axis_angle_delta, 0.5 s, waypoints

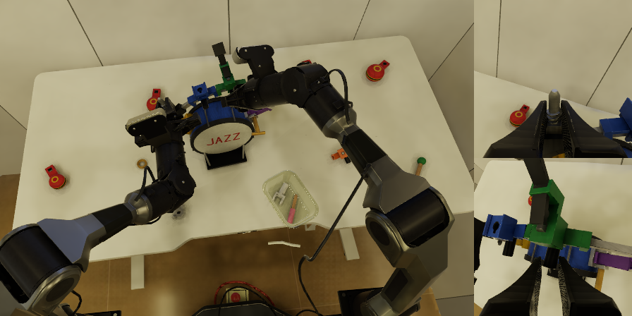R 430 -41 243, 42 50 -76, 39 -85 -34, 18. L 436 115 227, 98 12 -16, 16 -94 28, 14. Camera -7 -15 868, 43 -3 -90, -7 -100 -1

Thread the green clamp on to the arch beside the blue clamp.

right position: -0.1 1.6 -0.3; rotation: 0.18 -0.42 0.89 2.8; gripper: 1.6
left position: 0.0 0.0 0.0; rotation: -0.86 -0.16 0.48 0.1; gripper: 0.0
